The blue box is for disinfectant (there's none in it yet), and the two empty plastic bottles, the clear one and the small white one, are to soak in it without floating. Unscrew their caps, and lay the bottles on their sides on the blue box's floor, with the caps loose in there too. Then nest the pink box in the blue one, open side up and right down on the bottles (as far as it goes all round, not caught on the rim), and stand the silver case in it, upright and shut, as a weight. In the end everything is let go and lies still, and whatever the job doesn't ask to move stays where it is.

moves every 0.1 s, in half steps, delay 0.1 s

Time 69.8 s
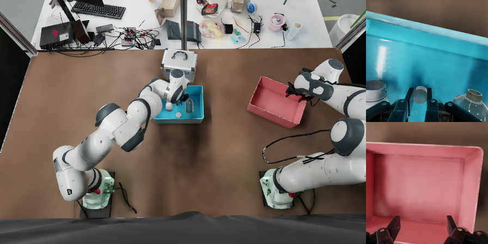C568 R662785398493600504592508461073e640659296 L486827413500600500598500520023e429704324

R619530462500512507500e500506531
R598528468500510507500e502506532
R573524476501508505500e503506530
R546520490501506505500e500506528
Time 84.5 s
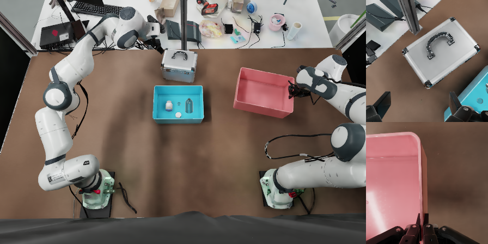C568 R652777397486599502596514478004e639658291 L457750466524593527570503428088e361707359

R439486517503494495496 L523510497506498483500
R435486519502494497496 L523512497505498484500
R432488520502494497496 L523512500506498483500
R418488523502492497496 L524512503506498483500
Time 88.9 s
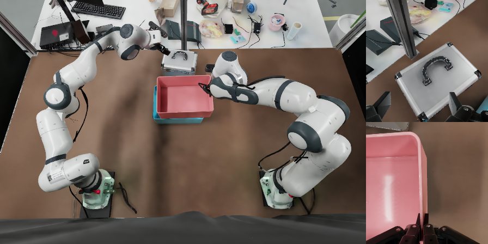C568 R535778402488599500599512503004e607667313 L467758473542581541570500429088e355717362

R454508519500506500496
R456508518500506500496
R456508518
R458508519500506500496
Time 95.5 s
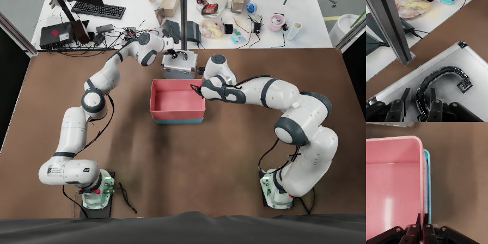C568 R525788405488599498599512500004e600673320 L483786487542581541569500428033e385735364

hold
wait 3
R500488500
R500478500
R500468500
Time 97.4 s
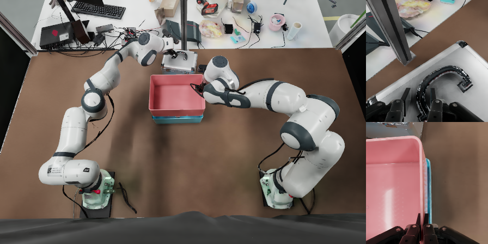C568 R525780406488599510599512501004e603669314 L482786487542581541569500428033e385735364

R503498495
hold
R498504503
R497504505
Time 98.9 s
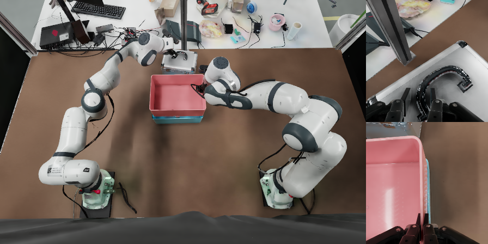C568 R526780405488599512599512501004e604668313 L482786487542581541569500428033e385735364

R493502512
R497506505
R501508503
R502510501
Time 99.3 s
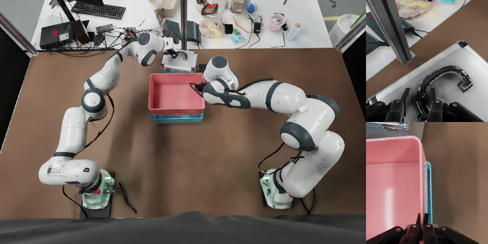C568 R524780407488598512599512501004e602669315 L482786487542581541569500428033e385735364

R501512503
R501508503
R501506503
R498506503
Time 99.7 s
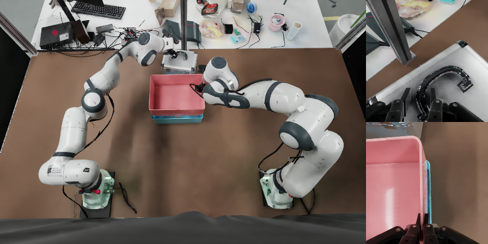C568 R524782407488599512599512501004e602670315 L482786487542581541569500428033e385735364

R498508503 Le504490498
R498510503 Le504488498
R498512503
R497514505 L503496499
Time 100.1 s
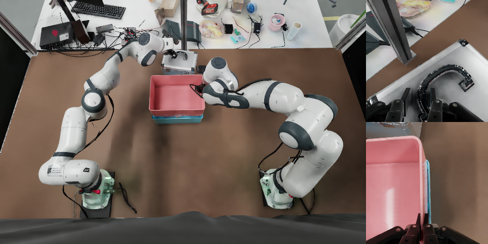C568 R525783407489599511599511501004e601670316 L482787487542581541569500428033e385734364

R497514505 L503496499
R497514505 L503496499
R497514505 L503496499
R498516503
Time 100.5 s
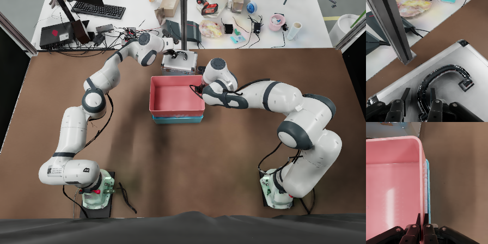C568 R524785407489599511599511501004e601671316 L482786487542581541570500428033e385733364

R498518503
R498516503
R500512504
R501508503
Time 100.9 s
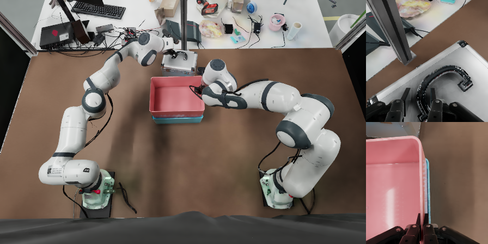C568 R524787407489599511599511501004e600671317 L482786487542581541569500428033e385733364

R501504503
hold
hold
R499512502 L500502500500500500467
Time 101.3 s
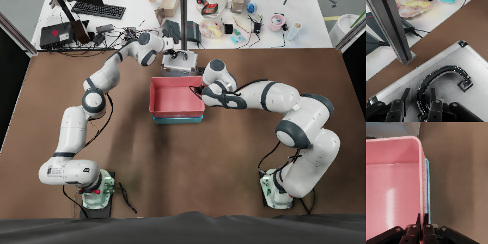C568 R524787407489599511599511501004e600672317 L482786487542581541569500428033e385733364

R500522500 L500502500500500500467
R501532498501500503496 L500502500500500500469
R500538496 L496502502500498500483
R501530494 L495502504500498500483
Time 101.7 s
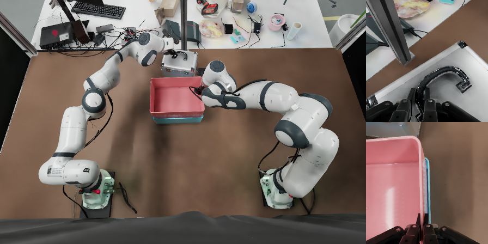C568 R524790408489599512599511501004e599672318 L483786487543581541569500428017e385733364

R501528494 L496502502500498500483
R500522493 L496502502
R500520493 L496502502
R499516495 L496502502
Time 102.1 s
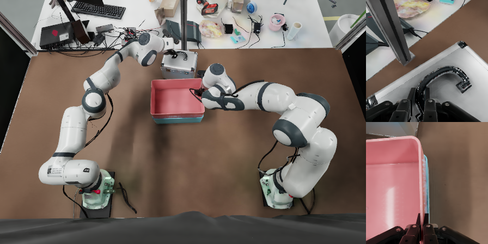C568 R524794408489599512599511502004e598673319 L483786487543581541569500428017e385733364

R500516493 L496502502
R500518493 L496502502
R500518493 L496502502
R500514493 L496502502
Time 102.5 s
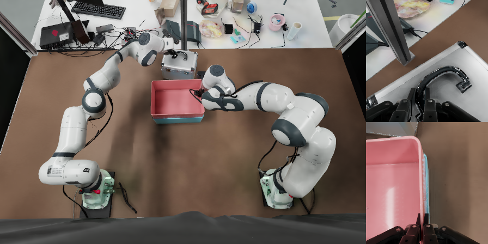C568 R524796407489599512599511502004e598674319 L483786487543581541569500428017e385733364

R500510493 L496502502
R500508493 L496502502
R500508493 L496502502
R500508493 L496502502
R500508493 L496502502
R500508493 L496502502
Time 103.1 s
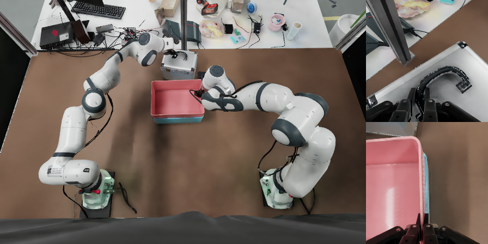C568 R524796407489599513599511502004e597674320 L483786487543581541570500428017e385733364

R500508493 L496502502
R500508493 L496502502
R500506493 L496502502
R500506493 L496502502
R500506493 L496502502
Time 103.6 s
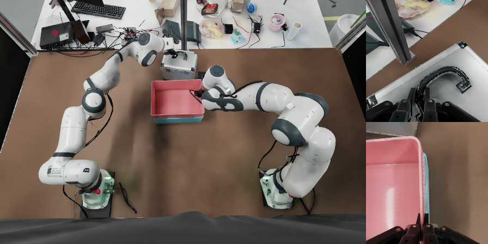C568 R524796407489599512599511502004e597674320 L483786487543581541570499428017e385733364

R500506493 L496502502
R500506493497502501527 L495486497514500499490
R500506493497502501527 L495468490530500497490
R500506493497502501527 L494452480544502494490
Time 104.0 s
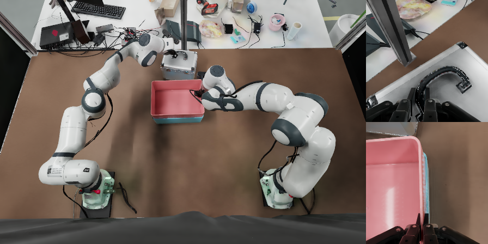C568 R524797407488599512599512501010e597674320 L483785488543579544571502429017e383733364

R502504497499498497515 L490436466548504494490
R505468496 L488420458545504495490
R509434496 L491402457544504496490
R520404494500498500500 L494386464539502498490
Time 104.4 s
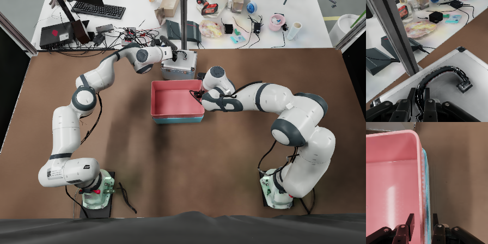C568 R524797406487599512599513500031e598674319 L481783486546564561571514431017e372728365

R531382488498498503500 L501378468536502498490
R552382487496496519500 L508372475531502500490
R570394484495494532500 L513364482529502499490
R594422484492494540500 L517360491524502498490
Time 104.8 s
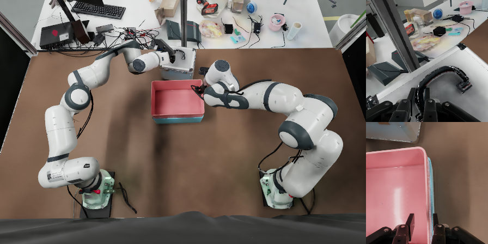C568 R525784407481597511598519501031e603669315 L479775482547553570571524434017e367719364

R604440486494494545500 L518358497520502498490
R600458485495494544500 L520348498515502498490
R590466486497494540500 L524338496514502497490
R557474483499496525500 L526358492509502496490
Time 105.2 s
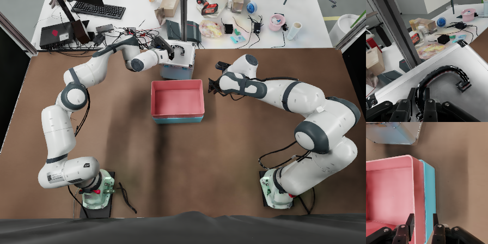C568 R539777408458590507591542501031e614664310 L478765483547549574571529436017e366713362

R540476480498494520500 L531360488507502497490
R534472478496492523500 L532354486504502498490
R540468480493492531500 L532340486
R538470483494492525500 L531354488505502496490
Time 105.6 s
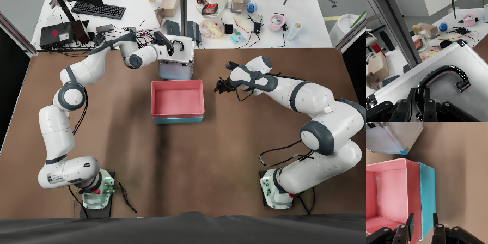C568 R546776408447584506585553501031e618663308 L477755483546548575571530437017e366709360

R548468487496494526500 L528350489507502497490
R548466487497494528500 L526346488507502497490
R550464483495492535500 L527336486
R541466483496492526500 L528354484505504496490
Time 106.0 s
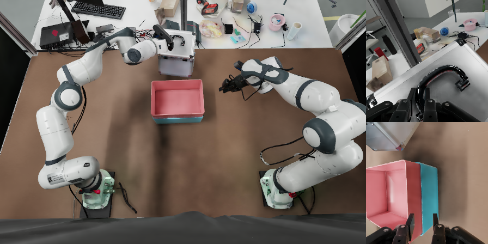C568 R553775409436577504577564501031e621662309 L478745484546547575572530437017e365705359

R542466485496492526500 L528352484505504496490
R540464487497494528500 L528350477504500498490
R543462486495492535500 L526340472
R536468487498494527500 L526356472
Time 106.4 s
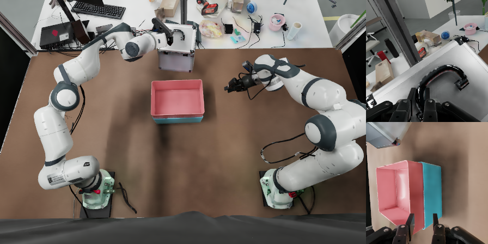C568 R559773409426568501568574500031e623662309 L478734484546547575572530437017e365702357

R538472490496494526500 L525352466505498496490
R520478491499494518500 L523358446505498496490
R506482490497494512500 L521360426505496496490
R498488492499494506500 L521376433503496495490
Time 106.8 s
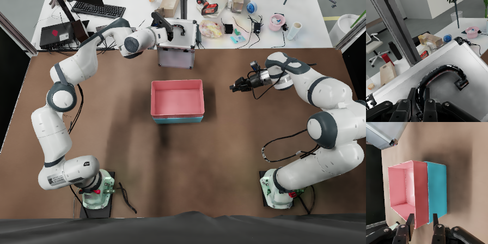C568 R566770408420560500560580500031e626662310 L478724481544547576573531439017e364697355

R493490491500494504500 L518380427503494495490
R492490493500494504500 L517394414502494497490
R492490493500494504500 L516402400503492495490
R494492494 L515408390503492495490
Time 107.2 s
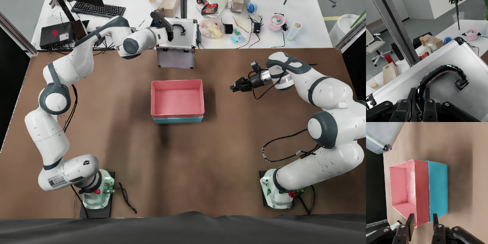C568 R565770408419559499559581501031e626662310 L478717474543547577574531440017e362690349

R498494499 L513414382505490496490e490404408
R501494503 L510418378505490499490e495404399
R500496504 L510420382510490499490
R500498504 L509422384512490500490
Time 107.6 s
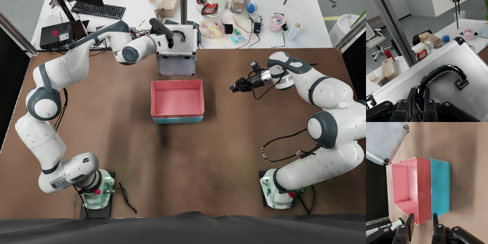C568 R565769407418557498557582501031e626662310 L478716459541549577577528442017e359680340

L509424389512490500490
L511422392513490501490
L514422392514490499490
L517424391513488498490
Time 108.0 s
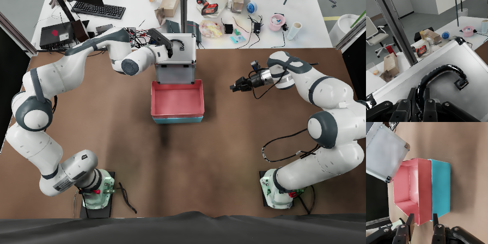C568 R565768407418557498557582502031e626662310 L476716446538549578578528445017e357672330

L521426396513490498490
L527432402511492497490
L530438415510494499490
L532436431509496496490
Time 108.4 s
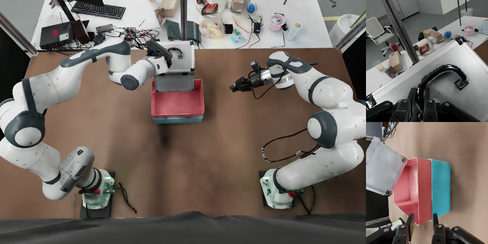C568 R565769407418557498557582502031e626662310 L474715429533548581581531449017e357664315

L533428445509498493490
L533420461510500492490
L533412468508502491490
L533408473509502489490
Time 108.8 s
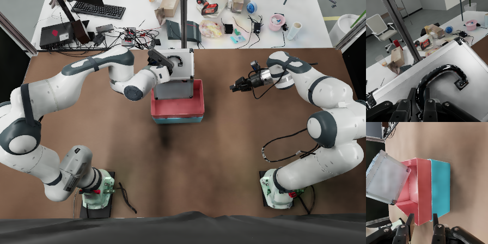C568 R565769407418557498557582502031e626662310 L473718422529549582581532452017e356662310

L533406473509504489490
L533406473509504489490
L531406472509506489490
L531406472508506486490
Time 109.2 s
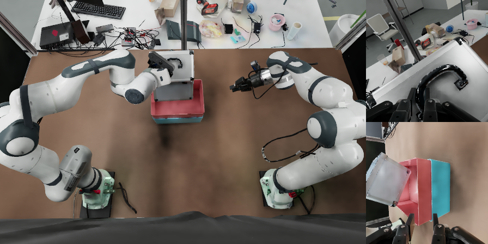C568 R565769407418557498557582502031e626662310 L474718418528549583582533453017e355662309

L532406475508506486490
L530406481508506486490
L532406486509506489490
L531406491509504489490
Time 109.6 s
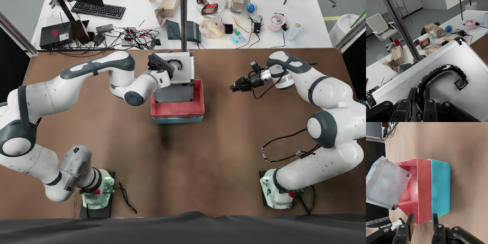C568 R565769407418557498557582502031e626662310 L474718416528549582582533452017e354662309

L530406493509504489490
L533406492509506489490
L533406492509506489490
L529412494509506489490
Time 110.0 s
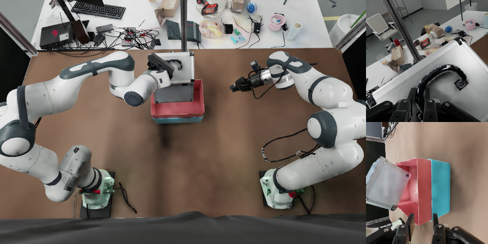C568 R565769407418557498557582502031e626662310 L474716415529548582582532452017e353662309

L521430501509504493490
L511462504
L505492503
L504510500
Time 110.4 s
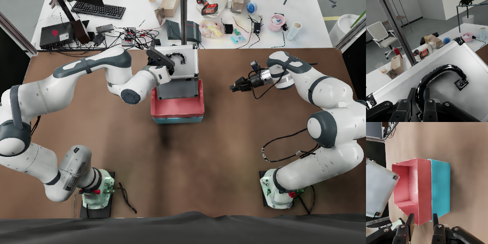C568 R565769407418557498557582502031e626662310 L477705415533543584583529452017e350663310

L503516499
L503514499
L503512499
L502510501
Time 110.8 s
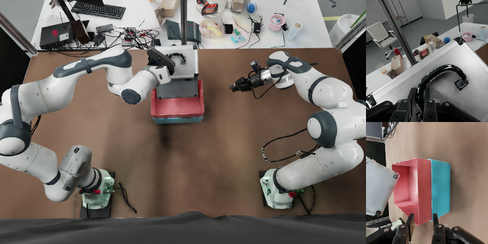C568 R565769407418557498557582502031e626662310 L477706415533544584582531452017e350663310

L502508501
L502504501
hold
hold
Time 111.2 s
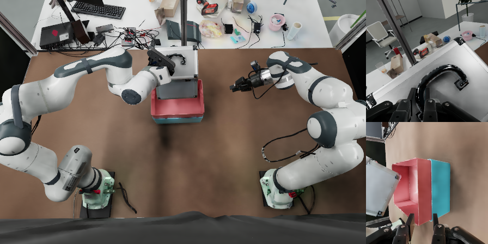C568 R565769407418557498557582502031e626662310 L477707415533544583582531452017e350663311

hold
L509510485499504502490
L514520469501508503490
L515548467501508503490
L510574471499506502490
L507566481
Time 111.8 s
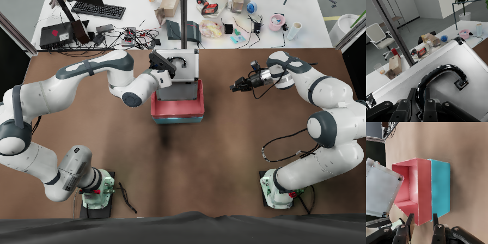C568 R565769407418557498557582502031e626662310 L478709413534544583580533450017e351663311

L503576490
L504580498
L504568500
L505574503
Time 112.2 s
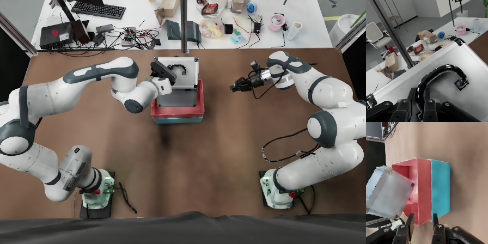C568 R565769407418557498557582502031e626662310 L479721410535545582579533448017e353663310

L505576508
L504570516e551494500
L503566523e557494499
L503554523
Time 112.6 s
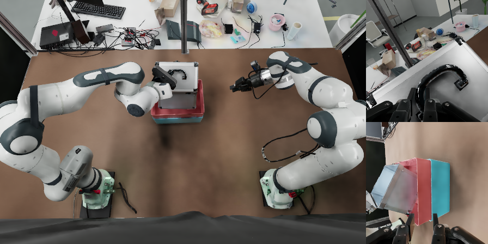C568 R565769407418558498558582501031e626662310 L479732411536545582578533448017e359662311

L504540521
L507530504496498495490
L507526488494496494490
L504532477490496497490
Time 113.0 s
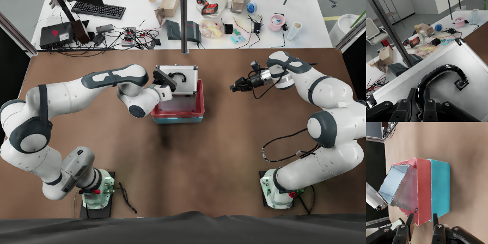C568 R565769407418558498558582501031e626662310 L479740412536547581578532447017e363662311

L502542469486496496490
L498556464483496497490
L497568458480494498490
L495582455478494498490
